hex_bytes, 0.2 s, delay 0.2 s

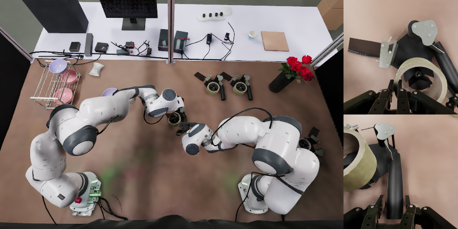R 112 1158 358, -1 83 56, 100 0 1, 42. L -9 1087 438, -1 100 8, 89 4 -45, 11. Camera 1182, 1 92 38, 100 -1 0

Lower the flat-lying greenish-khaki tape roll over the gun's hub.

8008008008008008008427F87FE81980D7FC806FFF
